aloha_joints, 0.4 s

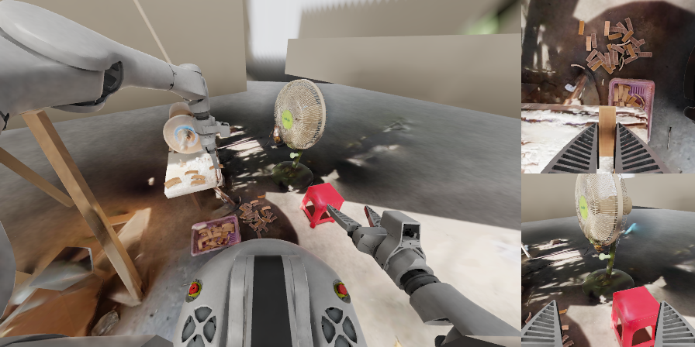R joints -126 6 12 -166 8 -22 7, 341 -275 554, 93 -2 -38, -3 -100 -1, 119. L joints -61 24 134 -61 -53 39 -64, 616 248 524, 1 -1 -100, -94 -33 -1, 19. Base. Camera 46 25 978, 74 0 -67, 0 -100 0
[-1.062, 0.427, 2.345, -1.064, -0.919, 0.686, -1.123, 0.16, -2.193, 0.097, 0.201, -2.894, 0.138, -0.388, 0.127, 0.99, 0.000, 0.000, 0.000]

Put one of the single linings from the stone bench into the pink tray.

[-1.211, 0.703, 2.210, -1.783, -1.151, 1.002, -0.655, 0.00, -2.193, 0.097, 0.201, -2.894, 0.138, -0.388, 0.127, 0.99, 0.000, 0.000, 0.000]
